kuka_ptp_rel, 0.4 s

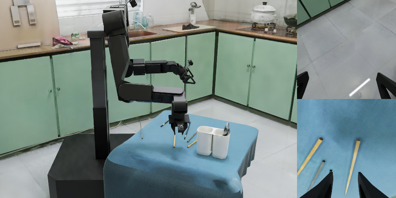R joints -12 25 0 -74 -51 -83 74, 443 -401 77, 2 20 -98, -100 1 -2, 35. L joints 6 -8 0 86 0 0 -36, 604 268 160, 82 9 -56, 0 -99 -15, 99. Torso joints 115. Base. Camera 259 -2027 856, 2 94 -34, 100 -2 0

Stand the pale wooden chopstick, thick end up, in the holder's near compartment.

R: PTP_REL {A1 0.87, A2 -0.81, A3 -3.51, A4 0.30, A5 -1.49, A6 -1.18, A7 -1.18}
R: GRIP(35.5)
